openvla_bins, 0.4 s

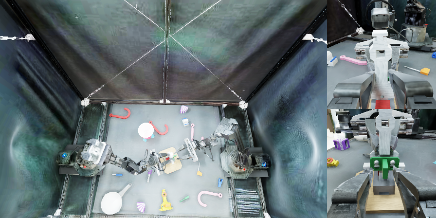R 83 293 1152, -93 34 -18, -38 -82 42, 29. L 44 290 1120, 92 -26 27, 36 85 -40, 18. Camera 1240, 1 -44 -90

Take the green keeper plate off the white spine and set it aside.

127 128 128 128 128 128 118 128 128 128 128 128 128 28
